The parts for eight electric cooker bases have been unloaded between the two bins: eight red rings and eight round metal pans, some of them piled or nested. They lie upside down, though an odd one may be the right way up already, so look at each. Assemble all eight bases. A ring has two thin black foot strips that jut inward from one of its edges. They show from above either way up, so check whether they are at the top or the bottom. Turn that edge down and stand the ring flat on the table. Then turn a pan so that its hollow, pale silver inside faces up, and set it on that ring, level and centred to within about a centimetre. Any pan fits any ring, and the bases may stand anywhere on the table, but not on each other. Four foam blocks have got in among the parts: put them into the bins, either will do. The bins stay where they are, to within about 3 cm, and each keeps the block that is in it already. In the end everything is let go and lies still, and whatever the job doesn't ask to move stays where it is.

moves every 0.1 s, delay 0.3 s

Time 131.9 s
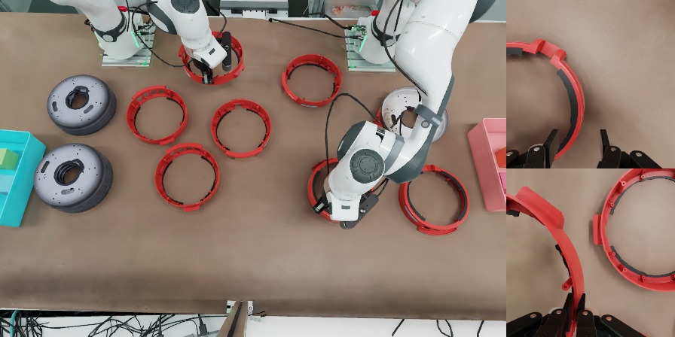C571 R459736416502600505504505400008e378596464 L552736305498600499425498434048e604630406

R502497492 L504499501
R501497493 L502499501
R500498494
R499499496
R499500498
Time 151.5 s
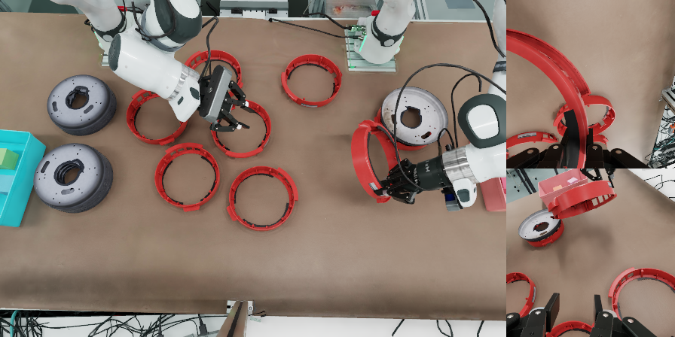C571 R494683353575565494468529410041e384601450 L579704309435576495478475406019e634610422

R488436542513503462500 L428457535526487529490
R497443536513502464500 L428459534528488530490
R509461527510502474500 L429462533531490531490
R519476520506502483500 L430465531533491532490
R515488514503502491500 L432470527532494531490
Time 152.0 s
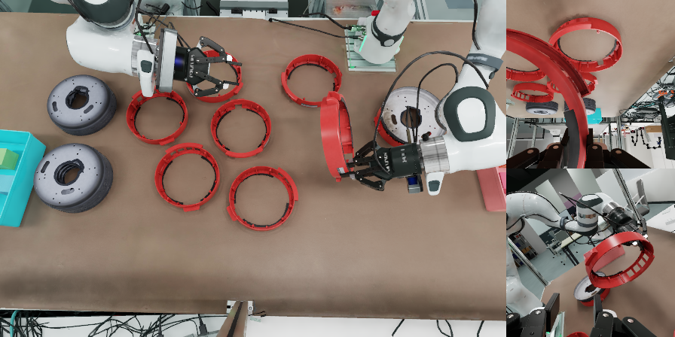C571 R489653366598521497485557419041e369594463 L551688317412548499501500400019e632609424

R510495511502502495500 L433474524531496530490
R504499507501502497500 L444479519523498523490
R501500503501502497500 L455483515517499517490
R500500502501502497500 L474486508510499511490
R500500502501502497500 L488486503505498507490
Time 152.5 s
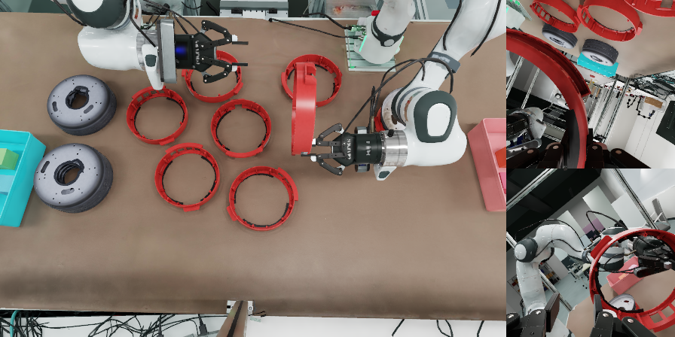C571 R494644372600504498496564423041e368594465 L525678327401513503502539408019e631611421

R500502504 L496486499502498505490
R499503504 L499486499501498504490
R499502504 L499486499501498504490
R498500503 L499487500501498504490
R498498502 L499490501501499503490
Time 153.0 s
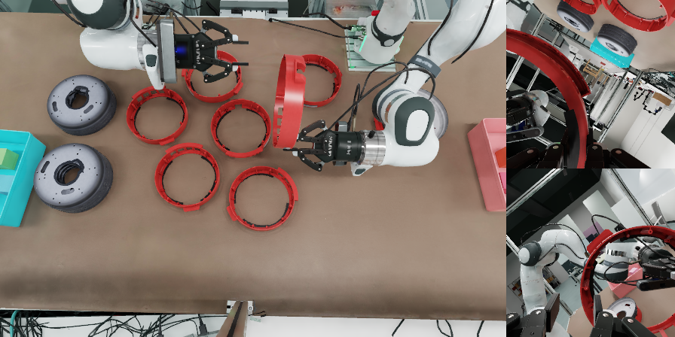C571 R494644372600502497496565424041e368594465 L516677330400503505497549413019e630614417

R498498501 L500493502
R498498501 L501496502
R498498501 L502498502
R498498501 L502500502
R498498501 L501501503
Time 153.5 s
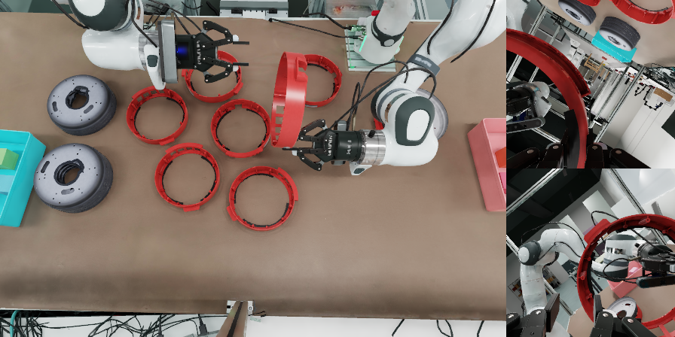C571 R494645372600502497496565424041e368594465 L515674329400500504497550413019e630614417

R498498501 L501501503
R498498501 L500501503
R498498501 L500502503
R499499501 L501502503
L501501503
L501500502
hold
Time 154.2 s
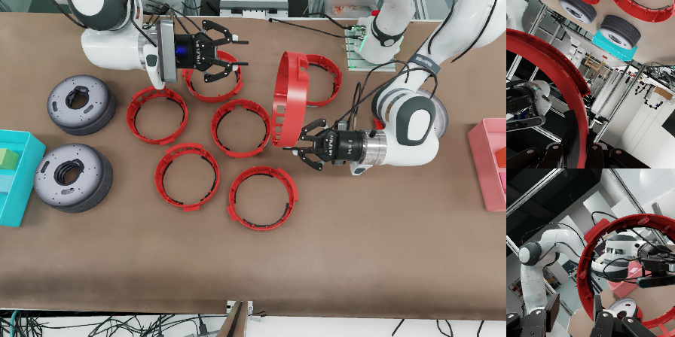C571 R494644372600502496496565424041e368594465 L516673329400499503497550413019e630614417

hold
hold
hold
hold
hold
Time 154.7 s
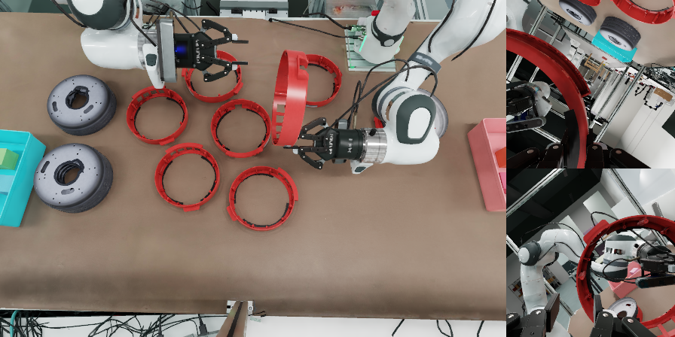C571 R494644373600502496496565424041e368594465 L516673330400500504497550413019e630613418

R512504503493501503500
R524508507486502505500
R545514510480503508500
R563517512477504509500
R568515505483503507500
R568514496490501505500
R557514486496501503500
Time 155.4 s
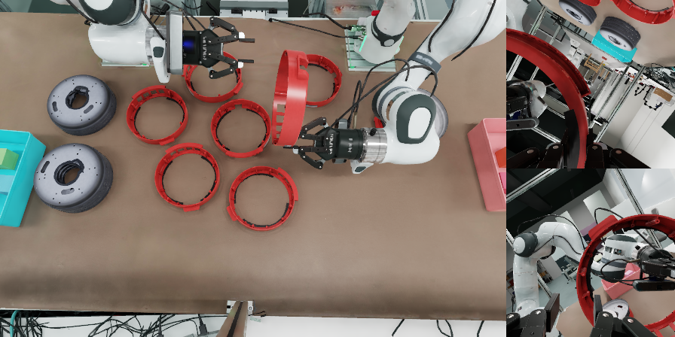C571 R499646376600505494492553416041e369594465 L516673330400500503497550413019e630613418

R547513479
R533511480
R523509483
R516506487
R512504489
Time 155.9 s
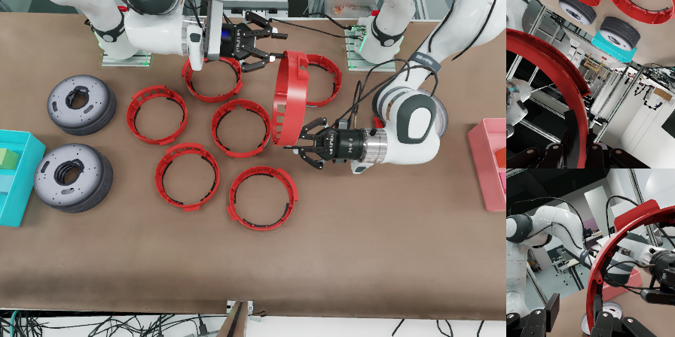C571 R517648379599509493490543410041e377596462 L516673330400500503497550413019e630613418

R510504491
R510505491
R509505492500501501460
R507505494500500501460
R504504495500500500460
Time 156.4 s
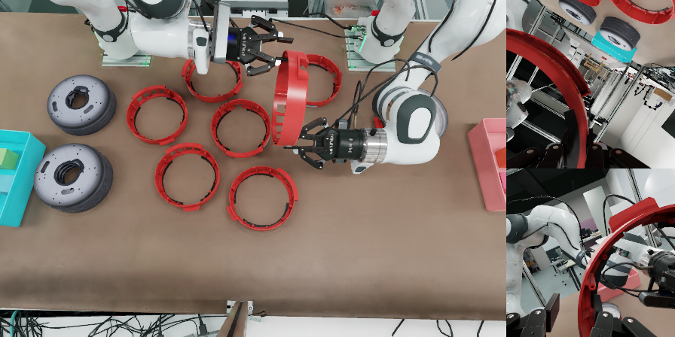C571 R520649377599509492489543410041e380597460 L516673330400500503497550413019e630613418

R501501496500500500475
R499499500500500500490
R498498501500500500490 L498500500
R498497501500500500490 L497500500
R498497501 L497500500
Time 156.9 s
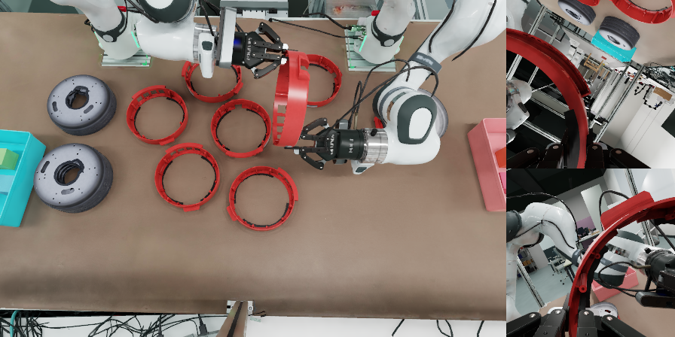C571 R523651375599510491488543411010e382598458 L516674329400500503497549413019e630613418

R498497501 L497500500
R498497501 L497500500
R498497501 L497500500
R498497501 L497500500
R498497501 L497500500
R498498501 L497500500
R498498501 L498501501
R499498501 L498501501
R499499501 L498502501
R499499501 L499502501
L499502501
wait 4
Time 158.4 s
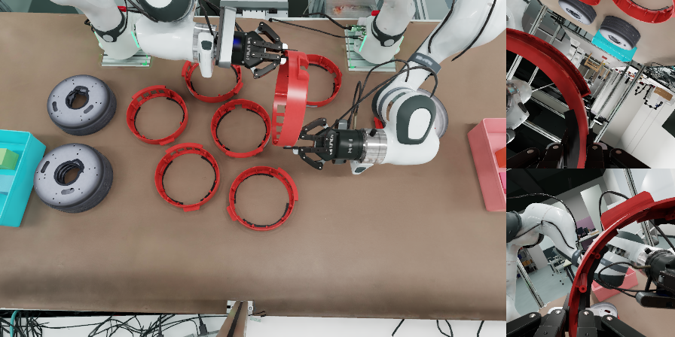C571 R522651375599510491487543411010e382598458 L516673329400500503497549413019e630613418

L501501500500500499529
L501501500500500499529
L501501500500500499529
L502501499500499499521
R488501502 L515501496500499500510
R476503503499499501491 L526501495
R468513506494498508491 L542500496
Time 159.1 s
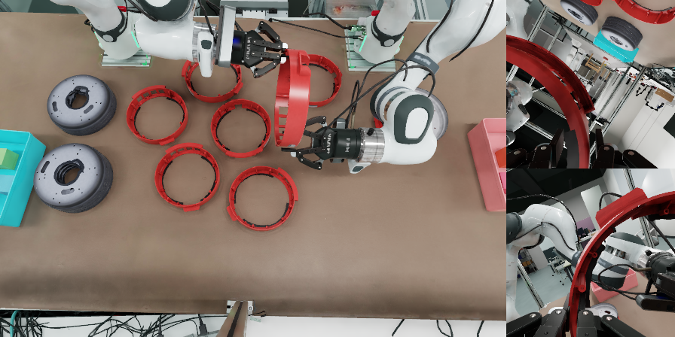C571 R522650375599510491488543411009e382598458 L514673330400500504496550413043e630613418

R464523511489497515491 L555500498
R472535514483496524491 L566500502499501500490
R482544515480495531491 L572500505499501499490
R496552516478493534491 L562498508499502498490
R507557517478491535491 L551497511499502497500
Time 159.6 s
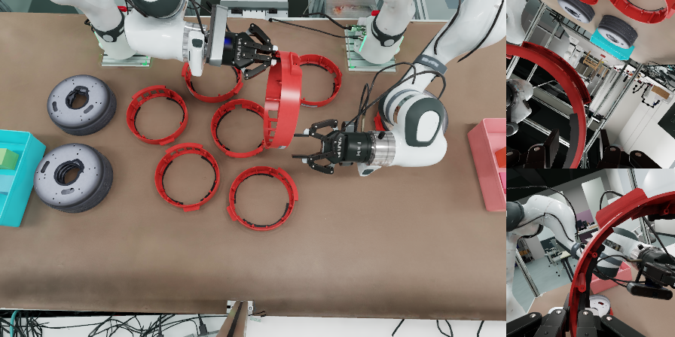C571 R517652375599515492487537408009e379597460 L521674327400499502498550414048e632613418

R515562516480489534491 L531497512499502497500
R519567512482488533491 L517497513499502497500
R523571507484488531491 L509498513499502497500
R526571502486487529491 L507498513500502497500
R530572501487486529491 L507498512500502498500
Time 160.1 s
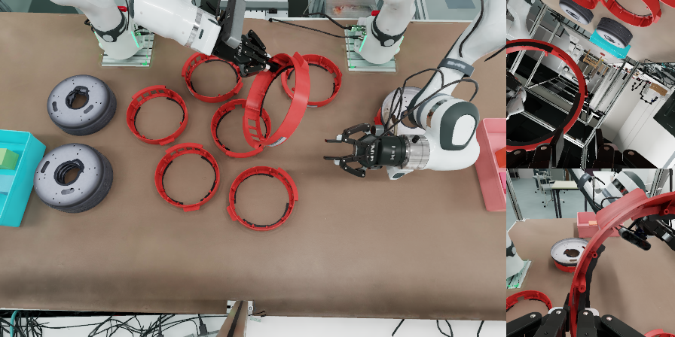C571 R512670381583556492490499400009e380596462 L541674325400498501498550413038e638612420

R533574500487484529491 L507498512499502498500
R534577500489481531491 L507498510
R535581501490478533491 L507499507
R535581499491477535491 L505499504
R536581498492476536491 L502500501
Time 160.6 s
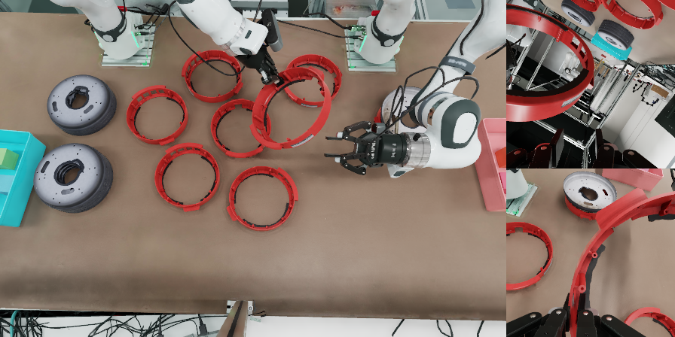C571 R518695386556583492515480403009e392602456 L542674327400499503497550413038e638611422

R535580497494477533491
R534579496496479530491e573589476
R528570493497485521491e557578480
R522561492497490513491
R515541493498494507491
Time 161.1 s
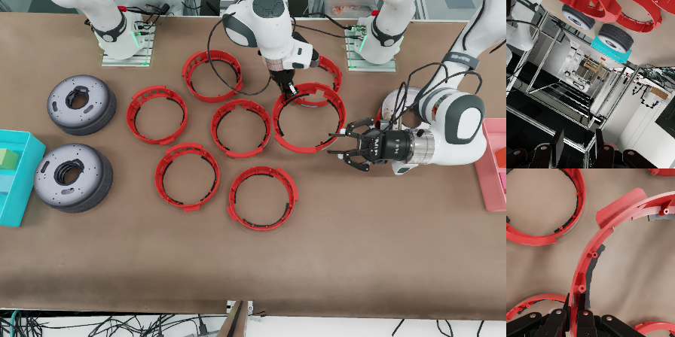C571 R525721390518598496552488415009e413618449 L543674329400500503498549413038e637610424

R509524496499495504491
R505510499499496503491
R503504500499497502491
R501505501499497502491
R500508502499497503491
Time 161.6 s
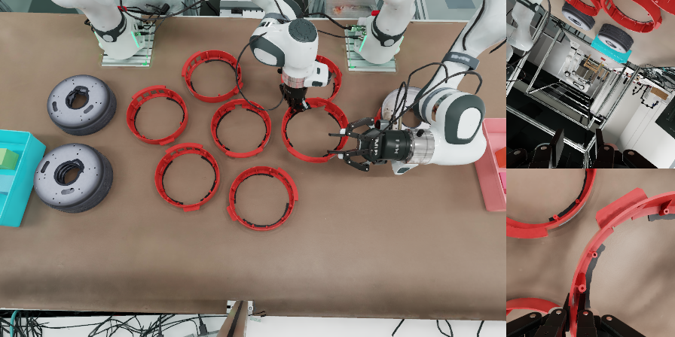C571 R531738388505600496560494420009e426635444 L543674329400500503498549413038e637610424

R500509502500497503491
R502508502 L499499498
R503506501 L499499498
R503504500 L499498498
L499498498
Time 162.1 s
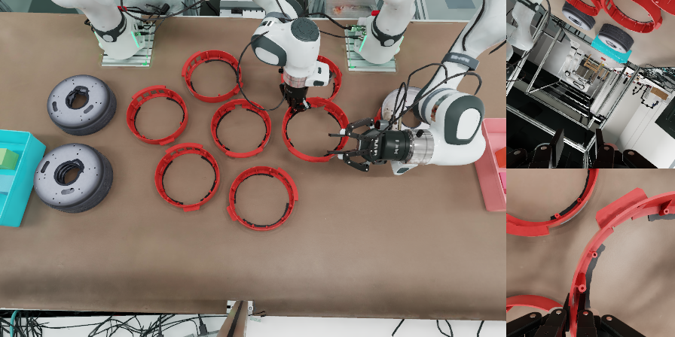C571 R531738388503600496562495422009e426636444 L543674329400500503497550413038e637610424

L500498499
R499497499
R498498500
R498499500
R498499500
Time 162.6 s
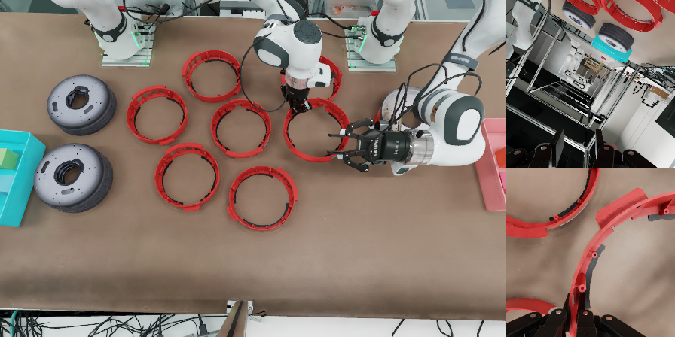C571 R532739388503600495563495423009e427638444 L543674329400500503497549413038e638610423

R498499500
R498499500
R498499500
R498499500
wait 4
R498510499499500499491
R498521496499500498491
R498540495
R499555495
R501556496
R504552496
R506540496
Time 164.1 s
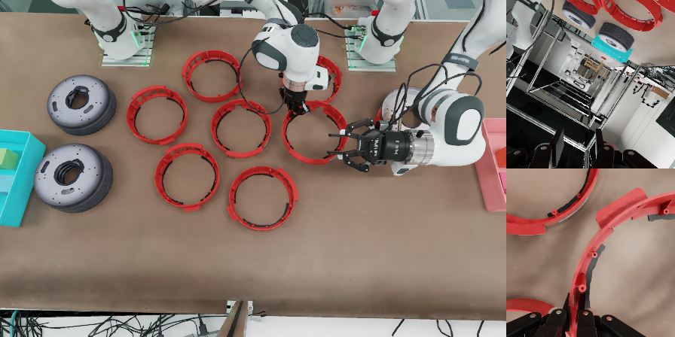C571 R531744387503600495563494422009e428639444 L543674329400500503497549413038e638610423

R507529495
R506517496
R505510496500501498491
R505506496
R506505496
